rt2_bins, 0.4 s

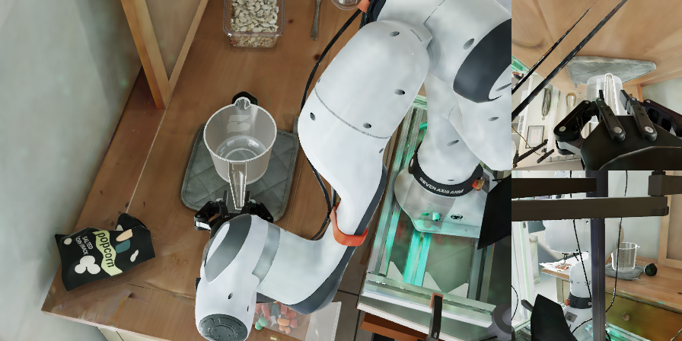R 361 205 76, 22 -82 -52, 97 26 0, 36. Camera 172 698 1122, 14 -47 -87, -96 -29 0

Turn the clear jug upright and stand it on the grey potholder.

0 124 157 162 185 144 129 82
